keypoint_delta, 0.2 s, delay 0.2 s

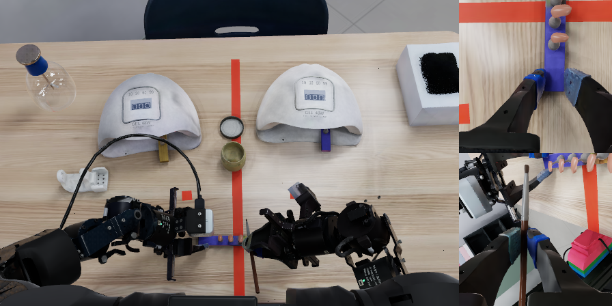R 12 751 169, -82 57 2, 54 78 -32, 4. L -69 855 203, 62 79 0, 2 -1 -100, 18. Camera 867, -2 91 41, 100 3 0

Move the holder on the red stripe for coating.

R541497527499493521493488527 L500500500500500518500500482
